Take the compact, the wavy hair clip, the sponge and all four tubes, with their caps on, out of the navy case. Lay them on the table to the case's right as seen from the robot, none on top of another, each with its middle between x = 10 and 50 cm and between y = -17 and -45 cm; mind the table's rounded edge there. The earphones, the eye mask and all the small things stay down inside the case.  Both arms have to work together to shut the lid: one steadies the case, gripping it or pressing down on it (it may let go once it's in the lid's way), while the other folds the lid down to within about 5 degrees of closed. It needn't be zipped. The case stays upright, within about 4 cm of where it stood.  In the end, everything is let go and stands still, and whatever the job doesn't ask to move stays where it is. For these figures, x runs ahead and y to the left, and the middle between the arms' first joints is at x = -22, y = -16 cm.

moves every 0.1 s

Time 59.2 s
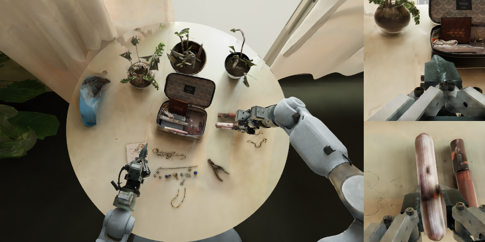C579 R553832313451587501504502600022e618716239 L470817293525530592596502473000e422788137

R500505504
R500505503
R500503503
R500500503
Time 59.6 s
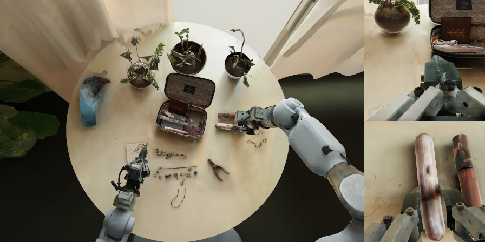C579 R553835312451587500504502600022e617718240 L470817293525530592596502473000e422788137

R500498504
R500498504
R500498504
R500498503
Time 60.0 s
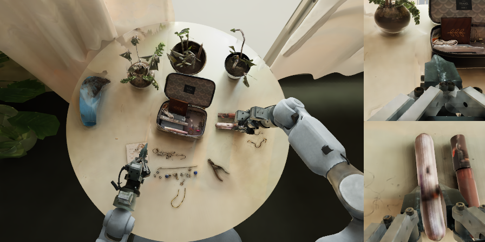C579 R554835313451587501504501600022e617718240 L470817293525530592596502473000e422788137

R500498502
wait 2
R500499501500499500514
R500499501500499500512
R500500500500500500510
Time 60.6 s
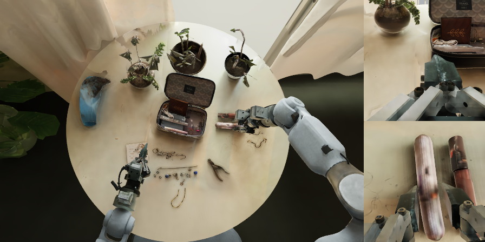C579 R554835314451587501503501600031e617718240 L470817293525530592596502473000e422788137

hold
hold
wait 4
R500490500
R500480500
